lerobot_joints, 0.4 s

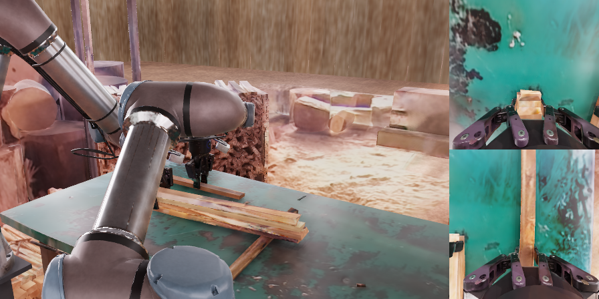R joints 117 -28 42 -104 -90 117, 699 200 20, -1 0 -100, 100 2 -1, 37. L joints 69 -70 122 -147 -100 65, 506 208 17, 2 -20 -98, 100 7 0, 55. Camera -405 -634 570, 79 53 -30, 55 -83 0
{"right_j1.pos": 117.2, "right_j2.pos": -27.9, "right_j3.pos": 41.9, "right_j4.pos": -103.9, "right_j5.pos": -89.7, "right_j6.pos": 116.9, "right_grip.pos": 43, "left_j1.pos": 69.0, "left_j2.pos": -69.7, "left_j3.pos": 122.1, "left_j4.pos": -147.4, "left_j5.pos": -100.2, "left_j6.pos": 65.4, "left_grip.pos": 63}

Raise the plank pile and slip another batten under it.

{"right_j1.pos": 117.2, "right_j2.pos": -27.9, "right_j3.pos": 41.9, "right_j4.pos": -104.0, "right_j5.pos": -89.7, "right_j6.pos": 116.9, "right_grip.pos": 0, "left_j1.pos": 69.0, "left_j2.pos": -69.7, "left_j3.pos": 122.1, "left_j4.pos": -147.5, "left_j5.pos": -100.2, "left_j6.pos": 65.4, "left_grip.pos": 16}
